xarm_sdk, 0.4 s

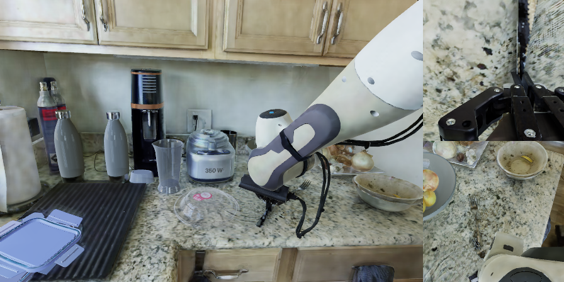R 602 213 14, 15 -23 -96, 83 56 0, 8. Camera 91 653 451, 87 -37 -32, -38 -92 4
arm.set_servo_cartesian([602.4, 213.2, 14.3, -179.9, 16.0, 124.1])
arm.set_gripper_position(74)

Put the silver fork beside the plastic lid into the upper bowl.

arm.set_servo_cartesian([601.7, 211.9, 43.9, -179.9, 15.9, 124.1])
arm.set_gripper_position(0)
